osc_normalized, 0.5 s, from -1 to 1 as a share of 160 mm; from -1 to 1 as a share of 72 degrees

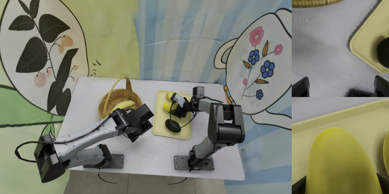R 305 -140 35, 29 64 -71, 91 -42 -1, 65. L 128 38 130, 18 -29 -94, 55 -76 34, 72. Camera -127 34 877, 51 -1 -86, 2 -100 2

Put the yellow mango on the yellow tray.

[-0.085, -0.173, 0.203, -0.002, 0.003, 0.001, -0.68, 0.000, 0.000, 0.000, 0.000, 0.000, 0.000, -0.46]
